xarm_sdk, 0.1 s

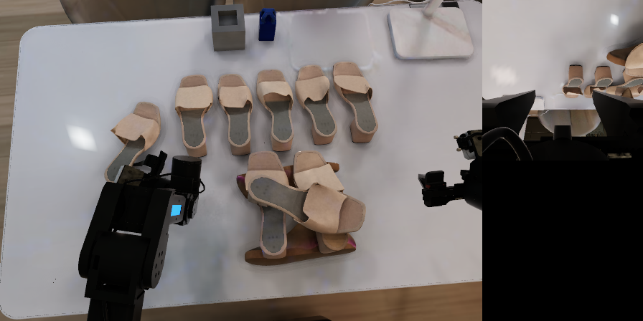R 361 -352 207, 53 0 -85, 1 100 1, 75. L 480 292 28, 44 81 -39, -89 44 -10, 64. Camera 233 45 804, 32 -4 -95, -11 -99 0
right.set_servo_cartesian([361.2, -351.5, 207.0, 179.4, 32.0, 179.2])
right.set_gripper_position(766)
left.set_servo_cartesian([480.1, 292.1, 27.6, -165.7, 66.2, -103.1])
left.set_gripper_position(647)

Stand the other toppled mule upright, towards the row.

right.set_servo_cartesian([361.4, -351.5, 206.9, 179.6, 32.0, 179.2])
right.set_gripper_position(773)
left.set_servo_cartesian([479.2, 291.3, 25.5, -166.6, 65.8, -104.0])
left.set_gripper_position(653)
